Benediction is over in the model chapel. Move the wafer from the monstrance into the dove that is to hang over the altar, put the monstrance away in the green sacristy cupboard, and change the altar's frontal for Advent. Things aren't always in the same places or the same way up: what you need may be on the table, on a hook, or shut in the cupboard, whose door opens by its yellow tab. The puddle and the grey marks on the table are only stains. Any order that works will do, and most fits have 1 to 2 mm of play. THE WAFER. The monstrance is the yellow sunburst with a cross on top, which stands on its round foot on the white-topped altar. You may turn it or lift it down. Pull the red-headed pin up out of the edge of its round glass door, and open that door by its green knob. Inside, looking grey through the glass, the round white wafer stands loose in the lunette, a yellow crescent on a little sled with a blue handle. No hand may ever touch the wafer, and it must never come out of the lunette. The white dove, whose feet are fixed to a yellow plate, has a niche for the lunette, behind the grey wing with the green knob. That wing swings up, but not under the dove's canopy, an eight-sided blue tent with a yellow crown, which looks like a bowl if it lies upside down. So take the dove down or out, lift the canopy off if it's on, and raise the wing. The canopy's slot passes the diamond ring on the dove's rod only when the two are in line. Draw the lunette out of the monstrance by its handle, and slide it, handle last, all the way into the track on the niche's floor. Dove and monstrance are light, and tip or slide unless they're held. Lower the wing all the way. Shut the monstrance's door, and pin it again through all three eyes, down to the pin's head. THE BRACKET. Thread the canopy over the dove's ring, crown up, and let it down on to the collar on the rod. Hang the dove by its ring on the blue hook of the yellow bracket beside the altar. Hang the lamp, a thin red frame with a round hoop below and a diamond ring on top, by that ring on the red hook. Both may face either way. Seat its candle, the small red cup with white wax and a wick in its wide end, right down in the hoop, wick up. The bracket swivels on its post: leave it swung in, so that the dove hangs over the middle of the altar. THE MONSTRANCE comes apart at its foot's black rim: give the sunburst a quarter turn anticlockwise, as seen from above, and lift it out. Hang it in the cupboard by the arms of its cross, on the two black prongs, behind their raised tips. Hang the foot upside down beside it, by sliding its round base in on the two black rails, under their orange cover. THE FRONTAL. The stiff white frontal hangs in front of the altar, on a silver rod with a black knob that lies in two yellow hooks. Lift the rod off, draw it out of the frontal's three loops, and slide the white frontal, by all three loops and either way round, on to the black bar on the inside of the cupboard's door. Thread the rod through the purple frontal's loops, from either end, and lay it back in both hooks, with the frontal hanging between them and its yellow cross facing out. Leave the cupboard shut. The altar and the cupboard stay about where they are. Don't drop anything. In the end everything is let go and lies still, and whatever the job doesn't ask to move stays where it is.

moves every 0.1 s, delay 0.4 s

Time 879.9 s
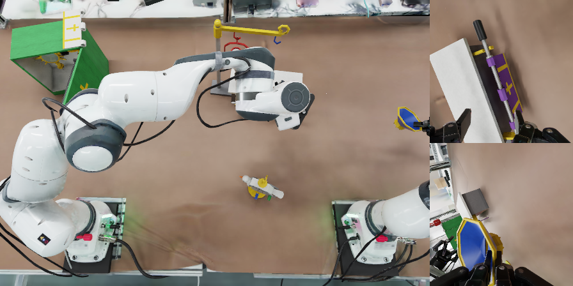C572 R673722338414546521531581451005e653607295 L546717360504590544454541421058e430633301

R465471503486500507495 L500479486511519505500
R470475502487501506495 L500481487510517504500
R467472502485501506495 L502478485511519505500
R464470502483501506495 L505475482512521506500
R460468502480502505495 L508472479514523508500
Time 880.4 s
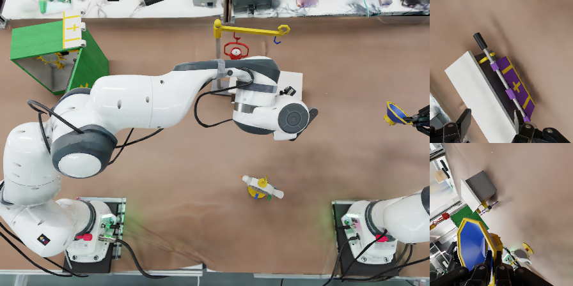C572 R659713338409539512524575439005e651603287 L548711356509584553440547435058e428628298

R457467502479502504495 L510470477514524508500
R455467502479502503495 L512469475514524508500
R454466502479503503495 L513470475514525508500
R455468501479503501495 L514472475514525508500
R457470501478504500495 L514474475514525508500
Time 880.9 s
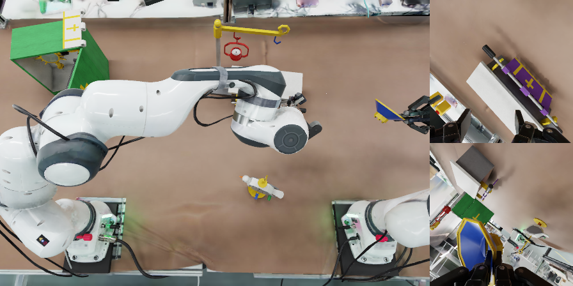C572 R645703337405531502518560422005e653599274 L553702351518577561425551457058e426623293

R458472500478505499495 L515475475514525507500
R459472501478506499495 L515476476514525507500
R461473503479507499495 L512480480512522507500
R463474505480508500495 L508483483511519506500
R467477507483508500495 L506486486510516505500
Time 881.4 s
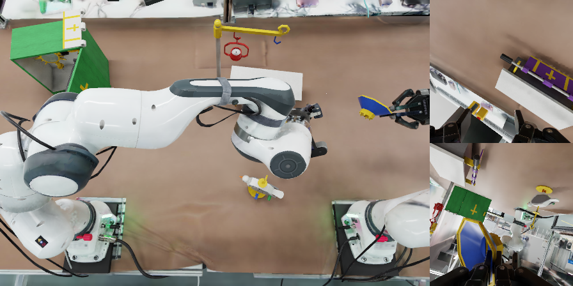C572 R625690334403524491516531406005e659599255 L563689340532566567413549493058e425619288

R471480508484508499495 L505488487509516505500
R476483509487508499495 L506487486510517506500
R479485510488508499495 L508485484511519506500
R481486510489508499495 L510483483513521506500
R482487510490508500495 L510483482514521506500
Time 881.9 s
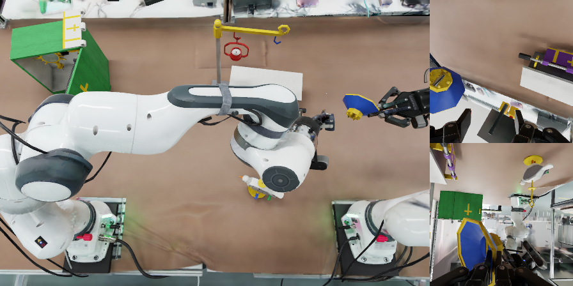C572 R611681331403522486516503401005e659600244 L570681333545559567413544520058e424617286

R487490511493507500495 L505488487511516506500
R493493512497507500495 L504491489509515506500
R497496514499507499495 L504492491509514505500
R499497515500507499495 L505493492508514505500
R500497515500506500495 L505497498506510504500
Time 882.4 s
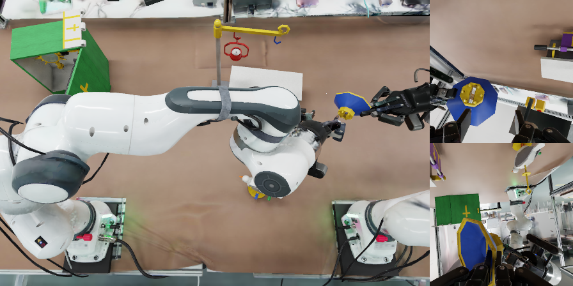C572 R603677330403520484513487402005e659601240 L576674327557552564418536544058e423616285

R500496514501506500495 L504500503504507503500
R500497514501506500495 L505502506503505502500
R500497514501506500495 L507505507502505501500
R499497514501506500495 L509507508502505501500
R499497514501506500495 L511509508501505502500
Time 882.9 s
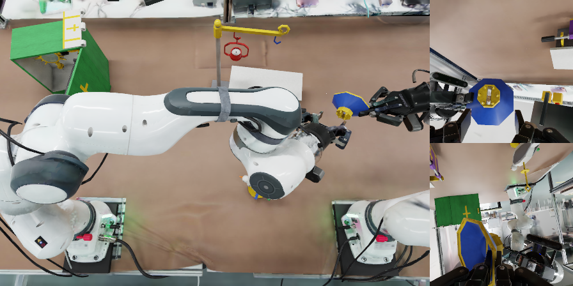C572 R601676329403520485512485402005e659601238 L579671324563549561423528557058e423616285

R499497514501506500495 L509509507501504502500
R500497514501505500495 L508507505500504501500
R500496514501505500495 L506506503500504501500
R500497512501504499495 L505504501500504501500
R500498511500504499495 L504504501501504501500
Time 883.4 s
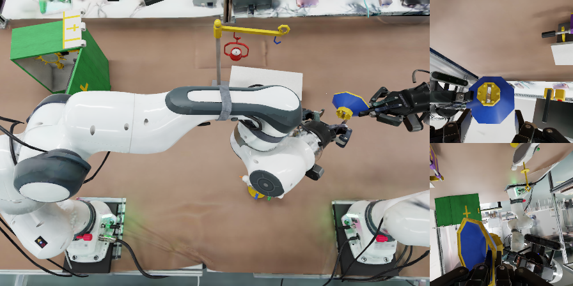C572 R601676329403520485512485402005e659601238 L580671325563548561424526559058e424617286

R500498510500504499495 L504504501501504501500
R500498510500504499495 L504504502501503501500
R500498509500504500495 L504504502500503501500
R500498509501503500495 L504504502500503501500
R500498509501503500495 L504504502500503501500
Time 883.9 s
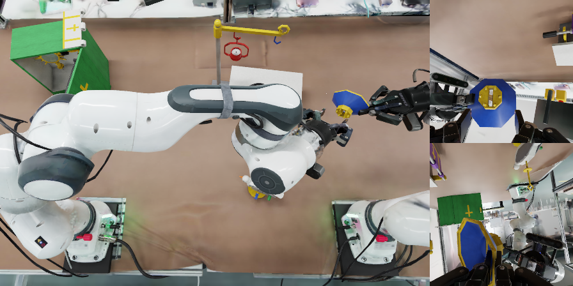C572 R601676330403520487511485402005e658601238 L581671326564548560424526560058e425618287

R500498509501503500495 L504505501500503501500
R500498509501503500495 L503505501500503502500
R500498509501503500495 L503505502500503502500
R500499507 L503504501
R501499505 L503504501
R501500503 L502504500
R501500502 L502504500
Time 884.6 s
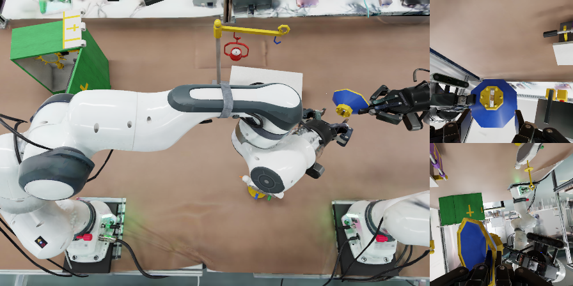C572 R601676331403519488509485402005e658601238 L581671326564548560424526560058e425618287

R500500502 L502504500
L502504500
L502504501
L502503501
L501503500
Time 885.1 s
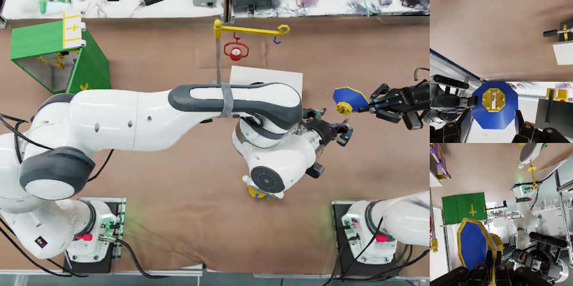C572 R601675332403520489508485401005e658601238 L582672326564548560425525561058e425618287

L501502499
L501501499
hold
hold
hold
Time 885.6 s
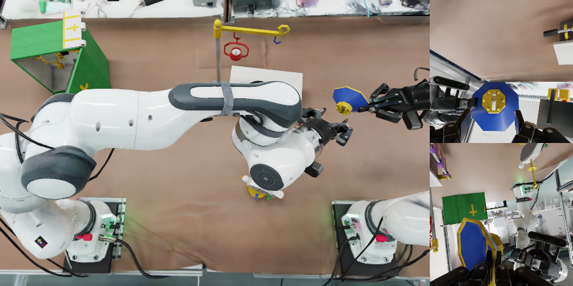C572 R601675332403520490508486401005e658601238 L582672327565548559426525562058e425619287

L500502499
L500502499
hold
hold
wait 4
L507505506
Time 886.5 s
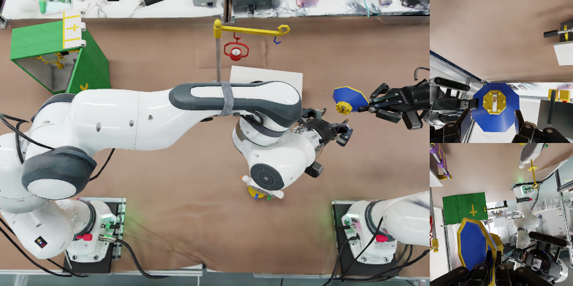C572 R601675333403520490508486401005e658601238 L582672326565549558426525562058e425619287

L514509511501499500500
L514509511
L517511512
L517511513
L515507512
L514506512
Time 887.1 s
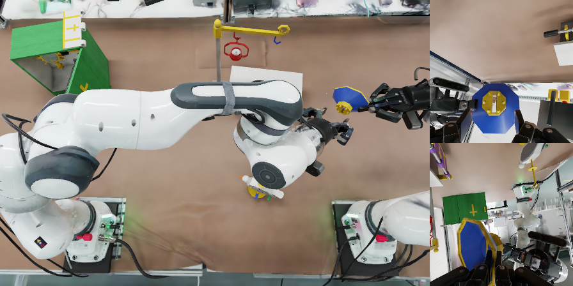C572 R601675333403520490507486401005e658601238 L583673328565549558425525562058e426620288

L512504511
L511502510
L508500507
L507499507
L507500507
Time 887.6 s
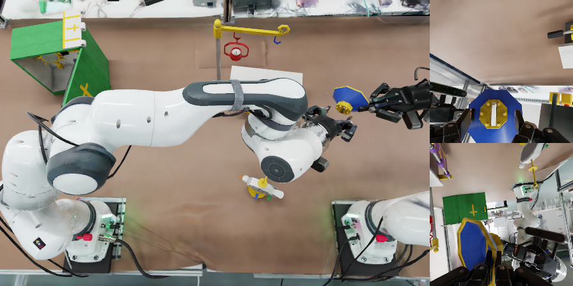C572 R601675333403520490507486401005e658601238 L588678331564550558425525562058e431626290

L507500508
L507501508
L506500506
L504499504
L503497503
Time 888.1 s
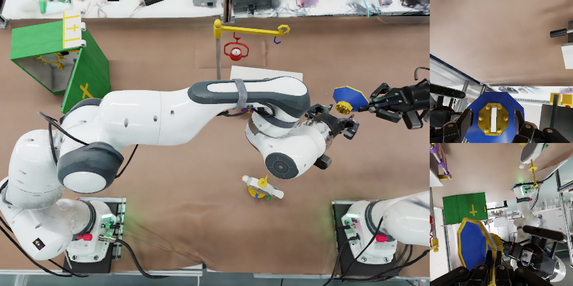C572 R601675333403520490507486401005e658601238 L591680333564550558425525561058e433629291

L502496502
L501495502
L501496502
L501496503
L501496503
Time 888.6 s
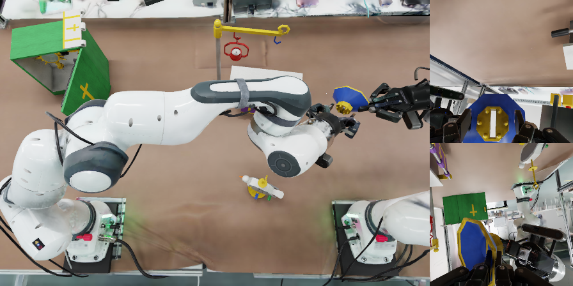C572 R601675333403520490507486401005e658601238 L592681334564550558425525561058e435631291

L501496503
L501496503
L501497502
L500497502
L500498502
L500498502
L500498502
L500497502
L500498502
L500498502
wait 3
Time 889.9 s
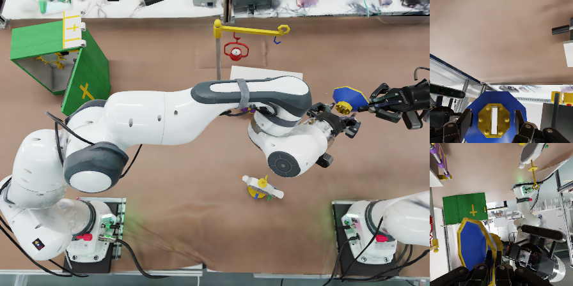C572 R601676333403520490508486401005e657601238 L592680335565549558425524562058e435631291

hold
hold
hold
hold
hold
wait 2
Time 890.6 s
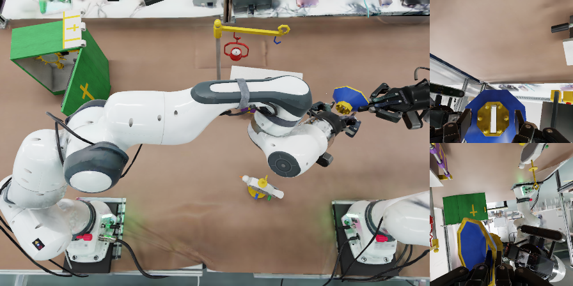C572 R601675333403520490507486401005e657601238 L592680335564549559425524562058e435631291

hold
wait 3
L499500500500500500460
L499500500500500500460
L499500500500500500460
L500500500500500500460
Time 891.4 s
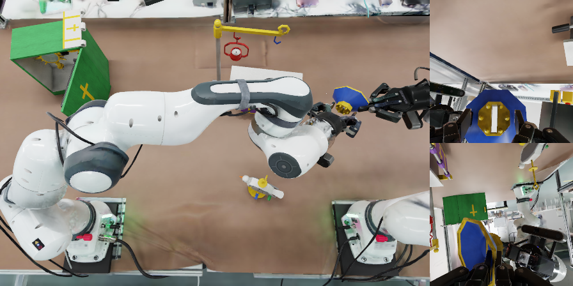C572 R601675333403520490508486401005e657601238 L592680335564548559425524561058e435631291

L499500499500500500460
L499500499500500500460
L499500499
L499500500
L499500499
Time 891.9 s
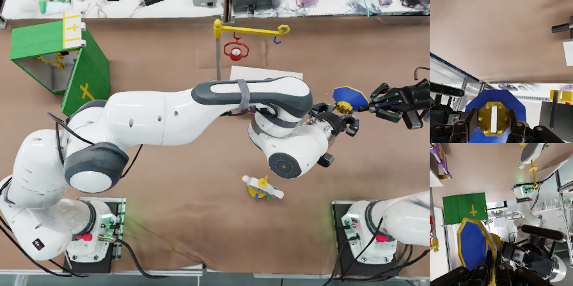C572 R601675333403520490508486401005e657601238 L592680335564548560425524561042e435631291

L499501499
L499501500
L499501500
L499501499
L499501499
R500500500499500500519 L499501499
R500500500499500500519 L499501499
R500500500499500500519 L499501499
R500501501500500499507 L499500500
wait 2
R501501501
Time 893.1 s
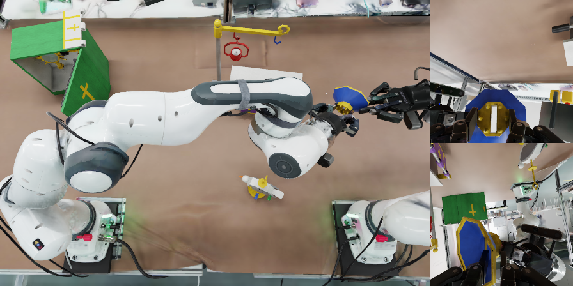C572 R601675332403520489508486401020e657601238 L592680335564548560425524561042e435631291

R501501502
R501501501
R501501501
R501501501
R504501501
R507500502
R511500502
R514499502
R521499501
R526498500
R528499499
R523500498
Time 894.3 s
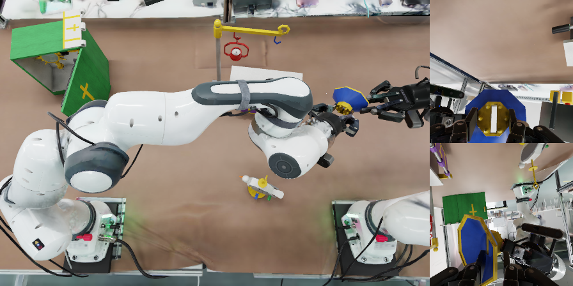C572 R602675333403520489508486401024e657601239 L592680335564548560425524561042e435632291

R520501498
R517502497
R517503497
R517503496
R518503496
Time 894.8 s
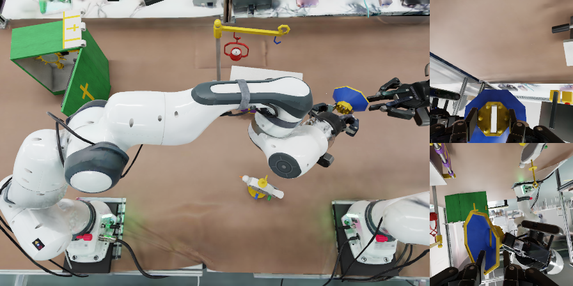C572 R607673335402519490507486401024e657601240 L592680335564548560425524561042e435632291

R518502496
R516502496
R513503496
R510504496
R508505495
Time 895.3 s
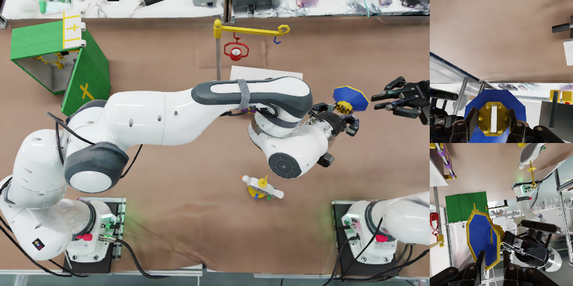C572 R611672335402520490507485401024e657600241 L592679335564548560425525561042e435631291

R508505495
R507504494
R507504494
R507504494
R507504495
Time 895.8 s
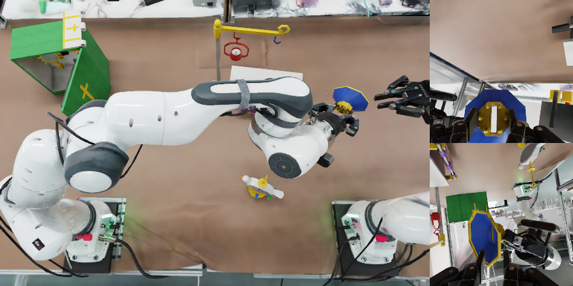C572 R613672335402520490507485401024e657600242 L592680335564548560425524561042e435631291

R507504495
R507503496
R506503496
R506502496
R505502496
R505502497
R505502497
R505502497
R505503497
R505503496
R505502497
R504502497
R503502498
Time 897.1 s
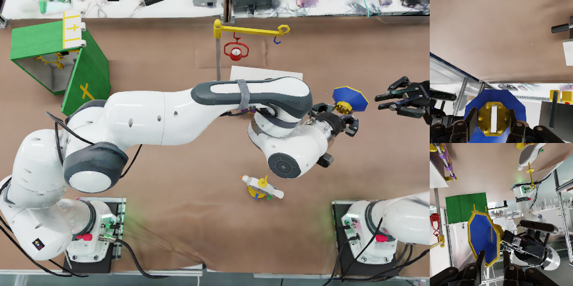C572 R614672335403520490508485401024e657600242 L592680335564548560425524561042e435631291

R503502498
R503502498
R503502498
R503502498
R503501498
R502501499
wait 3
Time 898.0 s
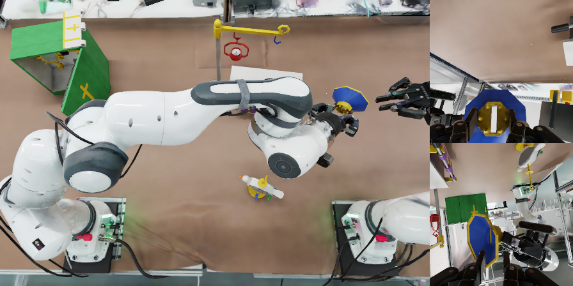C572 R614672334403520489508485401024e657600242 L592680335564548560425524561042e435631291

L495500493495494497490
L489500487491489493490
L483500482487483489490
L478499478485480488490
L475498476485478487490
L474497476485478487490
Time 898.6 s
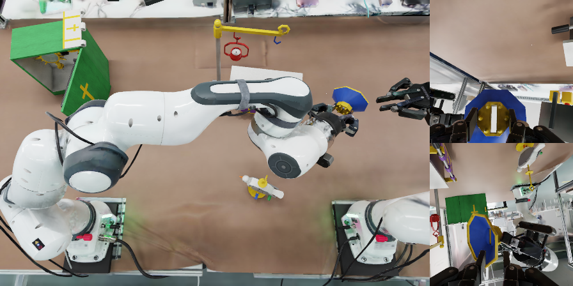C572 R615673334403520489508486401024e657600242 L592680335564548560425525561042e435631291

L473497477486477487490
L473497478486478487490
L473498479486478486490
L473498479486478486490
L473498479486477485490
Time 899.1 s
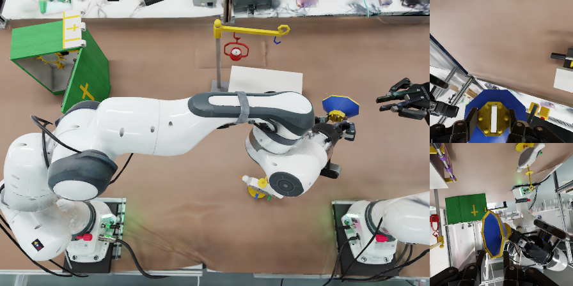C572 R615673334403520489508486401024e657600242 L586680328558551564419547536042e432625287

L474497479487477485490
L474497478487477485490
L474497477487477485490
L474497476487477485490
L474497476488477485490
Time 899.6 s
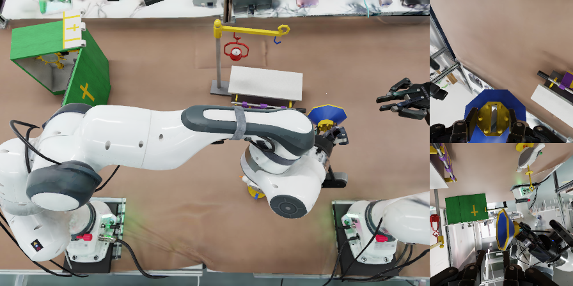C572 R615673334403520489508486401024e657600242 L577680320549554568423564505042e429620282

L474497475488478485490
L474497475489478484490
L474497474489477484490
L473497474489477484490
L473497473490477484490
